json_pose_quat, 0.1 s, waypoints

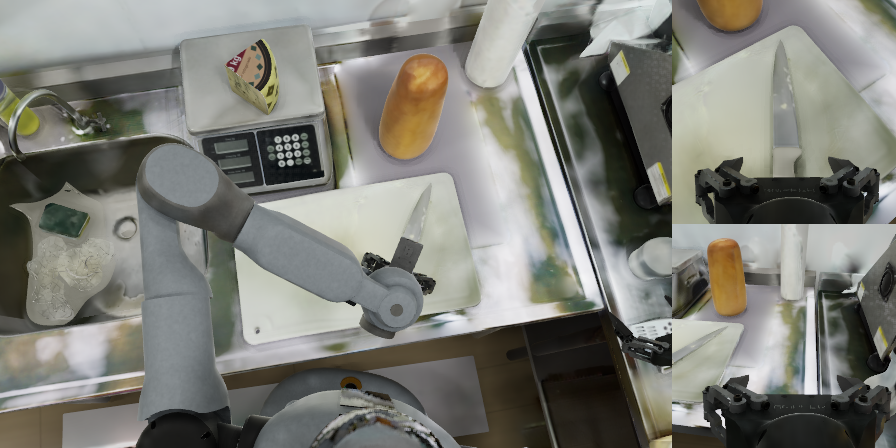R 309 -450 477, 76 32 -57, 40 -92 0, 102. L 358 -55 317, 40 -12 -91, -27 -96 0, 101. Camera 87 41 1405, 30 4 -95, 13 -99 0
{"right": {"position": [0.309, -0.450, 0.477], "rotation": [0.092, -0.867, -0.181, -0.455], "gripper": 0.102}, "left": {"position": [0.358, -0.055, 0.317], "rotation": [0.032, 0.967, -0.134, 0.214], "gripper": 0.101}}

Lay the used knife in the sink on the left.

{"left": {"position": [0.358, -0.055, 0.304], "rotation": [0.027, 0.970, -0.135, 0.199], "gripper": 0.102}}
